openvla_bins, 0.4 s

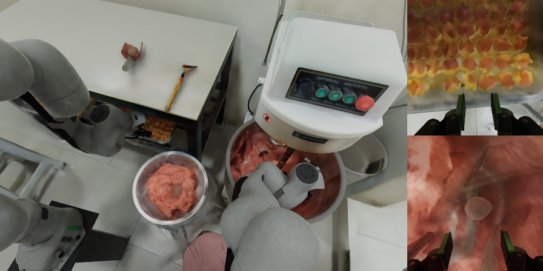R 421 245 933, 26 36 90, 67 60 -44, 68. L -290 -7 972, 15 19 97, 94 29 -20, 38. Camera 1353, 0 -52 -85

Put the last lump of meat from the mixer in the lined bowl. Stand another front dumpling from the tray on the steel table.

131 128 132 126 128 128 197 129 125 130 129 127 124 109
